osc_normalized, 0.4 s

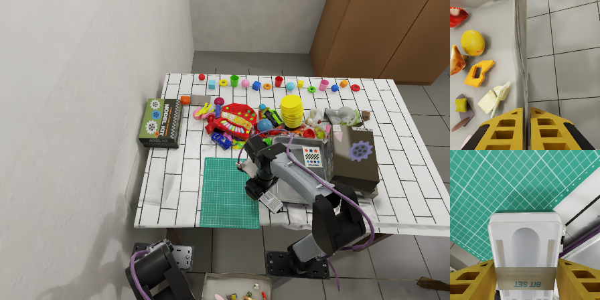R 224 -92 97, 3 4 -100, 73 -68 -1, 46. L -181 -12 -67, 16 -52 -84, -98 3 -21, 2. Camera -177 14 946, 55 2 -83, 6 -100 1

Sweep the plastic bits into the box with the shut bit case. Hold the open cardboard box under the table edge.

[0.248, -0.249, 0.000, 0.004, -0.009, -0.433, 1.00, -0.173, -0.030, 0.280, -0.003, -0.007, -0.004, 0.97]
